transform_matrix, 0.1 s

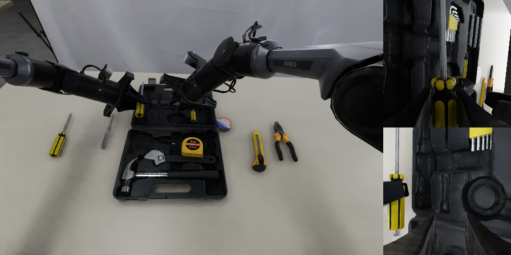R 428 4 106, 28 52 -80, 3 -84 -54, 27. L 454 113 83, 27 -77 -57, 7 -58 81, 22. Camera 17 -23 472, 66 -3 -75, 0 -100 4
right matrix: 0.958 0.032 0.285 0.428 -0.128 -0.842 0.524 0.004 0.256 -0.539 -0.802 0.106; gripper: 0.027
left matrix: 0.959 0.071 0.274 0.454 0.263 -0.579 -0.772 0.113 0.104 0.812 -0.574 0.083; gripper: 0.022

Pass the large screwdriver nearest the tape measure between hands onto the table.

right matrix: 0.976 0.022 0.216 0.440 -0.084 -0.878 0.471 -0.033 0.200 -0.478 -0.855 0.089; gripper: 0.026
left matrix: 0.963 0.081 0.258 0.437 0.243 -0.679 -0.693 0.155 0.119 0.729 -0.674 0.085; gripper: 0.000
